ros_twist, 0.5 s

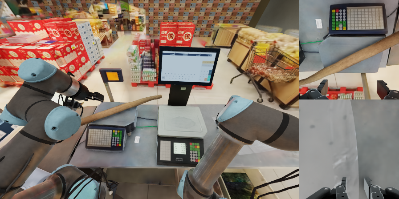R 564 -540 20, -10 -2 -99, -21 98 0, 36. L 373 361 434, 51 -2 -86, 0 100 -2, 87. Camera -28 5 847, 73 9 -68, 12 -99 -1

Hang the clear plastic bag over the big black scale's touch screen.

right_twist: {linear: {x: 0.001, y: 0.000, z: 0.000}, angular: {x: 0.00, y: 0.00, z: 0.00}}
right_gripper: {position: 0.036}
left_twist: {linear: {x: 0.000, y: 0.000, z: 0.000}, angular: {x: 0.00, y: 0.00, z: 0.00}}
left_gripper: {position: 0.088}
